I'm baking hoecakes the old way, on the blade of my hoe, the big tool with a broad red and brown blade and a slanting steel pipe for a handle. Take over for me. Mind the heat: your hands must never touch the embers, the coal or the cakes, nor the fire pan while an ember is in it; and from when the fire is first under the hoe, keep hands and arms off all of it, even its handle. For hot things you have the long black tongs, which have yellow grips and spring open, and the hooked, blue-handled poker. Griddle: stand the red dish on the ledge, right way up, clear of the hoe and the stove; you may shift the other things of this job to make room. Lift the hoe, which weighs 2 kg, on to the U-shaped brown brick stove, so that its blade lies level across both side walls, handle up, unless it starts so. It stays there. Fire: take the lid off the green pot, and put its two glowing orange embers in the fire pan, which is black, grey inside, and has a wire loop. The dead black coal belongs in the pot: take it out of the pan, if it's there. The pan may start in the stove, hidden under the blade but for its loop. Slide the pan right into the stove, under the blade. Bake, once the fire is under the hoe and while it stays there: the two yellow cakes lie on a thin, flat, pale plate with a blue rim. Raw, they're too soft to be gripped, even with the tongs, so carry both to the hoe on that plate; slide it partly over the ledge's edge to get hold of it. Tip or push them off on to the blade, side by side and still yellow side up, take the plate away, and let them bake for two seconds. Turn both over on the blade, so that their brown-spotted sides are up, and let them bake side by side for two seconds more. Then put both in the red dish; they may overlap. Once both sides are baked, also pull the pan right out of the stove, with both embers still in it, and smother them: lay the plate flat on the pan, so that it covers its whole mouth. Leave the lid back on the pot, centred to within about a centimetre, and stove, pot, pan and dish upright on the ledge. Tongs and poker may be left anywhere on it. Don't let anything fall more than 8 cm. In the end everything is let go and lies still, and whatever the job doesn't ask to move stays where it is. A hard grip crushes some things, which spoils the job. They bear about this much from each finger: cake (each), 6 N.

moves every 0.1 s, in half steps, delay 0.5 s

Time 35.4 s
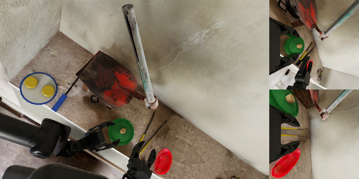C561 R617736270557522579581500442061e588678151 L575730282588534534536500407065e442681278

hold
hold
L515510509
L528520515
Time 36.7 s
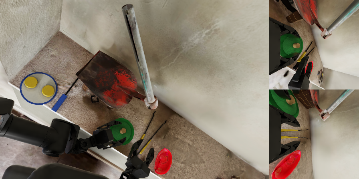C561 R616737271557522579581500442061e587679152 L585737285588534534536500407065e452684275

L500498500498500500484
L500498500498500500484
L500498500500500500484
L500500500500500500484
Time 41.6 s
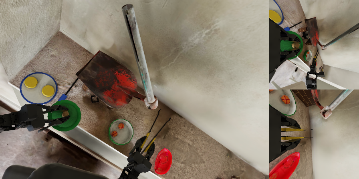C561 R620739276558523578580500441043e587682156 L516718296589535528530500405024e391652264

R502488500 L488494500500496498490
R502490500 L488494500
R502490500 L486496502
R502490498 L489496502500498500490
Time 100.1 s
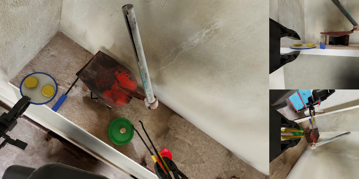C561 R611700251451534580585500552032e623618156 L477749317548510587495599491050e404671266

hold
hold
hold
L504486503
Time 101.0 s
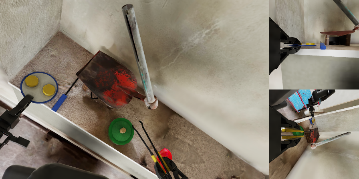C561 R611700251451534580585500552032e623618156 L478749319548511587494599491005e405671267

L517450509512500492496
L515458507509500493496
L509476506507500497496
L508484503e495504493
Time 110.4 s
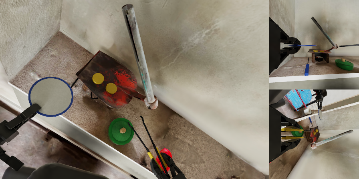C561 R607702257455535582588501548042e624619157 L490706299566501575499600500005e392651267

R451512548501506504500
R448514552499506504500
R451512550500506502500
R451510548502506502500
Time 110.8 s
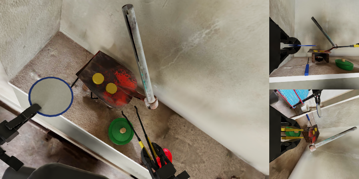C561 R598705267460535585591502542042e627623163 L490706299566501575499600500005e392651267

R454512545499506504500
R459510538499504504500
R468506531500504502500
R476504524
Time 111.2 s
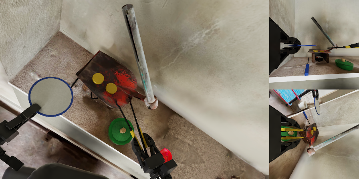C561 R589708278465534587593503536042e632628172 L490706299566501575499600500005e392651267

R478504521500502500500
R483504517
R483504513500500502500
R488502512
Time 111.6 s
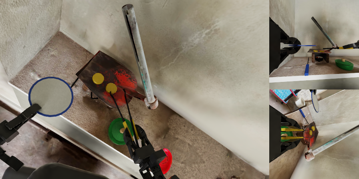C561 R582711286469534589595505531042e635633184 L490706299566501575499600500005e392651267

R490502510500502500500
R490502512
R488504512
R491502507
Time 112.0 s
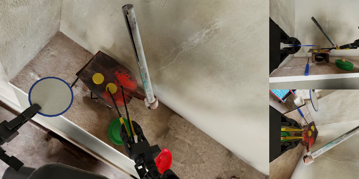C561 R578712290470534589595506530042e637635190 L490706299566501575499600500005e392651267

hold
hold
hold
R500514502
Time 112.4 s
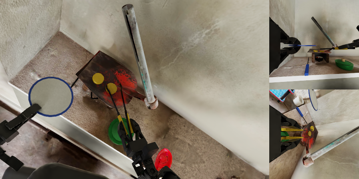C561 R576712292471534590596506529042e637637194 L490706299566501575499600500005e392651267

R499530504502498498500
R500538500
R500536498
R501520496500500500494
R499508496500500500494
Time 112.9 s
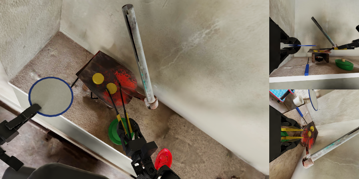C561 R576713293471533590596506529042e637637196 L490706299566501575499600500005e392651267

R500502498500500500495
hold
hold
hold
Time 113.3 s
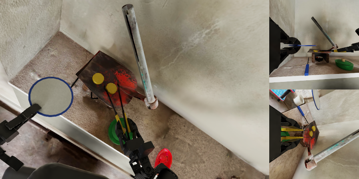C561 R576718294471533590595505529042e636640202 L490706299566501575499600500005e392651267

R498500500500500500493
R498500500500500500493
R498500500500500500493
R498500500500500500495
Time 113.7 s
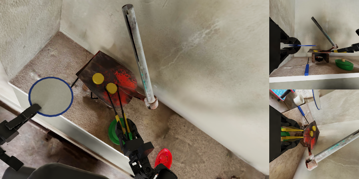C561 R576719293471533590596505529039e636641203 L490706299566501575499600500005e392651267

R498500500500500500495
R498502500500500500495
R500502498500500500490
R500500498
hold
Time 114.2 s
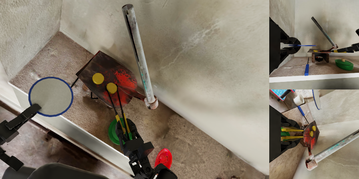C561 R576719293471533590596505529037e636641203 L490706299566501575499600500005e392651267

hold
hold
hold
hold
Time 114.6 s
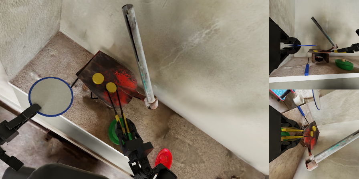C561 R575719293471532590596505529036e636641203 L490706299566501575499600500005e392651267

R502480500
R500460500
R499446504
R499444506
R499464506
R499482506
R500496502
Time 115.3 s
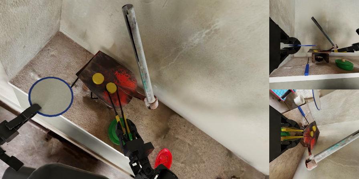C561 R576717293471533590596505529036e637639201 L490706299566501575499600500005e392651267

R500496502
R500496502
R500496502
R500496502
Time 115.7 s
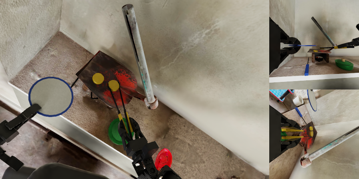C561 R575710293471533590596505529036e637636193 L490706299566501575499600500005e392651267

R500498502
R500498502
hold
R506486511510502502490
R513474520520504503490
R515478521522504502490
R515484519520504501490
R508494512523494459490
R504504503527486413490
R507496505530486400490
R505490507529484403490
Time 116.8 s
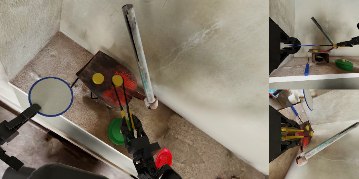C561 R577705296472523593596504528036e637637196 L490706299566501575499600500005e392651267

R501490506529484403490
R501492504529484403490
R498494502529484403490
R500498500527486403490
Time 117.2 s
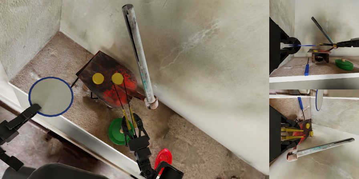C561 R578705297473517595586460532036e637637198 L490706299566501575499600500005e392651267

R496500497527484405490
R495502495527484405490
R499510494522486410490
R499510494514490444490
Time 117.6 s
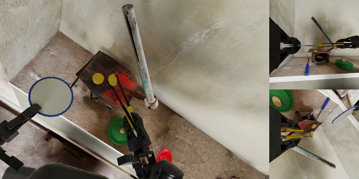C561 R579703298473516595530408524036e637635194 L490706299566501575499600500005e392651267

R505510497513492445490
R502502500512494453490
R502508498513492447490
R502504500512492455490
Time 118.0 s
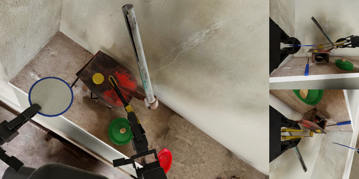C561 R578702298473515595459409503036e637636198 L490706299566501575499600500005e392651267

R506504501517490438490
R502502500525484411490
R508504503530482396490
R515510507519492438490
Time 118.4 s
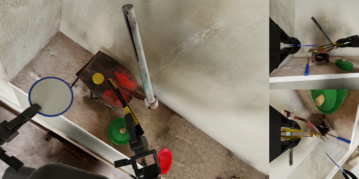C561 R578703298474516595427432492036e637638203 L490706299566501575499600500005e392651267

R512512510507500485490
R500514502500500500514
R498508500500500500505
hold
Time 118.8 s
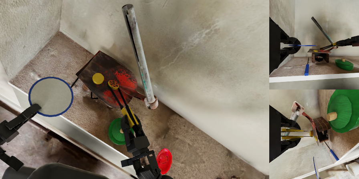C561 R577704297472517595405480476036e637637205 L490706299566501575499600500005e392651267

hold
hold
hold
R500486500
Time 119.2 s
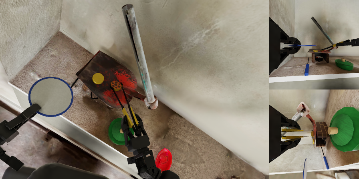C561 R579706298474516595403498474040e637636206 L490706299566501575499600500005e392651267

R500470500
R502460500
R500460500
R500474500
R500490500
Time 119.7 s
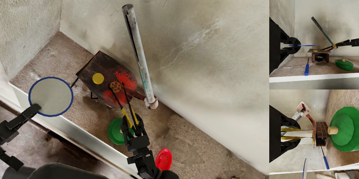C561 R578705298474516595404498474043e637636205 L490706299566501575499600500005e392651267

hold
hold
hold
R478506508502496502500
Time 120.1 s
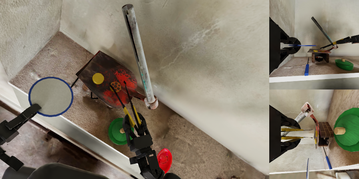C561 R579699298474516595404498474043e637634197 L490706299566501575499600500005e392651267

R459512515506494503500
R446520517506492501500
R451522514504492503500
R459516513504492503500
R470512511504496501500
R483506505
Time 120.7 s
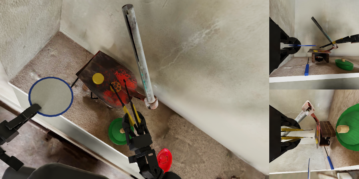C561 R576698299473514595404497473043e637634201 L490706299566501575499600500005e392651267

R485506504502498500500
R485506506502498500500
R483504507502496502500
R485504506
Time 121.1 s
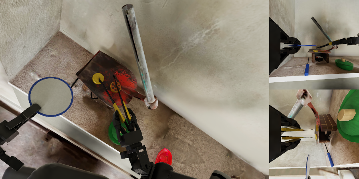C561 R567702302468510594405497468043e635638217 L490706299566501575499600500005e392651267

R487506506502498500500
R487504506
R487504506502498500500
R491502503
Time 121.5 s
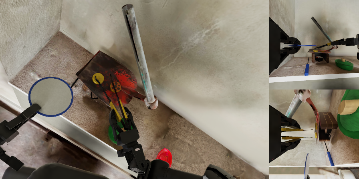C561 R564703303467509594406497467043e634640221 L490706299566501575499600500005e392651267

hold
hold
hold
R500518500
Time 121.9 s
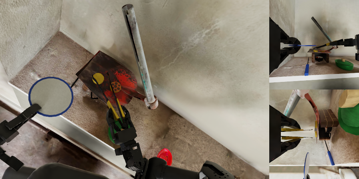C561 R561703304465507594406497466043e633642224 L490706299566501575499600500005e392651267

R500536500
R498542498
R498536500
R500520500500500500493
R500506500500500500493
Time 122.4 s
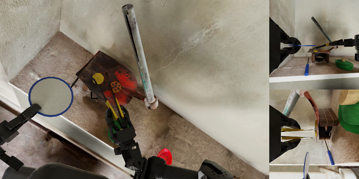C561 R560704305465507593406497465043e632643225 L490706299566501575499600500005e392651267

R500500500500500500494
hold
hold
hold
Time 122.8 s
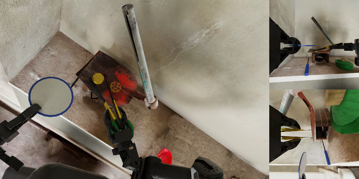C561 R560711305465507593406497465043e630647228 L490706299566501575499600500005e392651267

hold
R500500500500500500493
R500500500500500500493
R500500500500500500493
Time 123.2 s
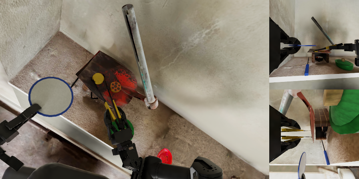C561 R560711305465507593406497465039e629648228 L490706299566501575499600500005e392651267

R500500500500500500495
R500500500500500500495
R500500500500500500495
R500500500500500500490
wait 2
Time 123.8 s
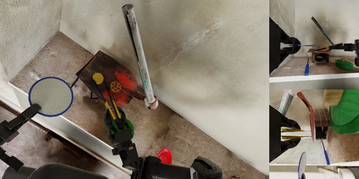C561 R560711305465507593406497465036e629648228 L490706299566501575499600500005e392651267

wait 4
R500480500
R500460500
R500448502
R500446502
R500468500
R500488500
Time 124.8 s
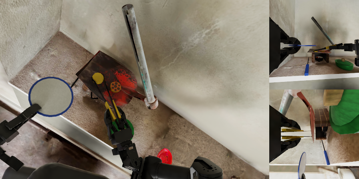C561 R560711304465507593406497465036e630647227 L490706299566501575499600500005e392651267

hold
hold
hold
R500500500485502542490
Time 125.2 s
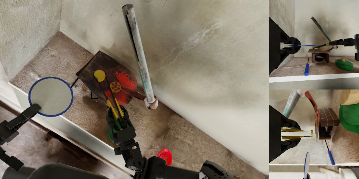C561 R560702305465507593406497465036e633642224 L490706299566501575499600500005e392651267

R500500500469506584490
R499506494463506595490
R495506491461506595490
R495500493460506603490
R497498495462508605490e518504430
R497488495471508586490e517502436
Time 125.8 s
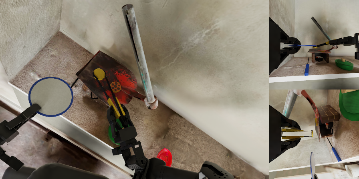C561 R561700306465506593409474468036e632642223 L490706299566501575499600500005e392651267

R495480495469510600490e515496438
R496480499466510606490
R500482502463510609490
R503480507463512609490
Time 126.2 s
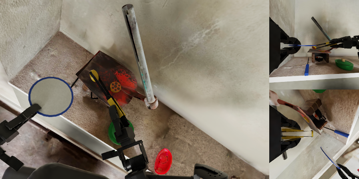C561 R561703305464509593438423484036e632645222 L490706299566501575499600500005e392651267

R507486507466510602490
R505494505467508598490
R510502504463510595490
R506502503463508595490
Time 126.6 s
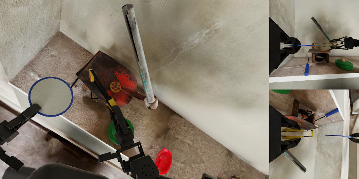C561 R560703304464509593499400510036e635644212 L490706299566501575499600500005e392651267

R502504500465506595490
R502506500465508595490
R501522494471508550490
R498536487479508506490
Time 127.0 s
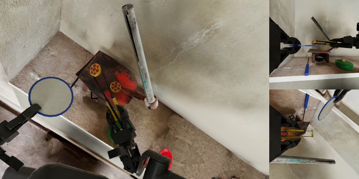C561 R560701304464507593569435531036e635644208 L490706299566501575499600500005e392651267

R498540486479510494490
R498542487477510494490
R497544491481508495490
R497540495489506496490
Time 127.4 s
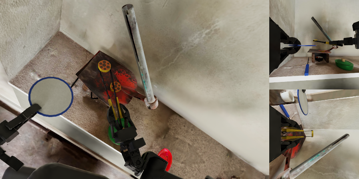C561 R561702305465508594594500535036e634649210 L490706299566501575499600500005e392651267

R496536497494502497490
R498536498
R500522498498500500514
R498508498500500500505
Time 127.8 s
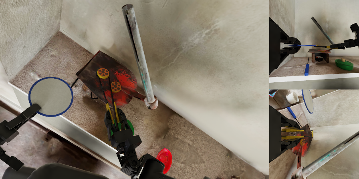C561 R561711302473524593596503528036e634649210 L490706299566501575499600500005e392651267

Re498498510
hold
hold
hold
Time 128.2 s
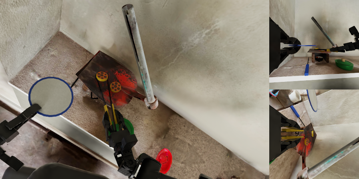C561 R561717302475528593597502526037e633651212 L490706299566501575499600500005e392651267

R502486502
R502472502
R500462500
R498460500
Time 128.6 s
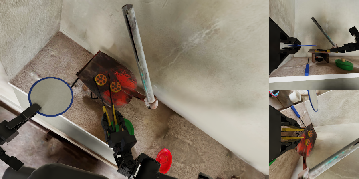C561 R560718302475528593597502526043e633651213 L490706299566501575499600500005e392651267

R498474500
R498488502
hold
hold
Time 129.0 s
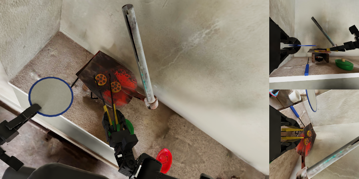C561 R561715302475528593597502525043e633649212 L490706299566501575499600500005e392651267

R521498494496498501500
R545498485494496501500
R560500484492498499500
R551500485492498499500
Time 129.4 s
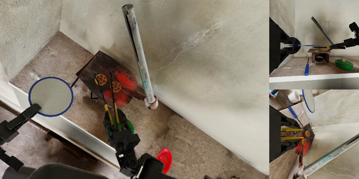C561 R561711302475528593597502526043e635646209 L490706299566501575499600500005e392651267

R543496487
R534498490496500499500
R519500493
R515498494498500500500
R515498494498498500500
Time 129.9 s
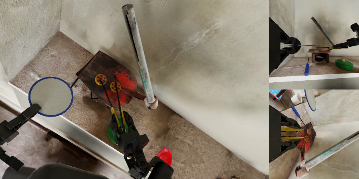C561 R569711299472532591596504528043e636641202 L490706299566501575499600500005e392651267

R519500495
R517498497498500498500
R517500497
R514498498498498500500
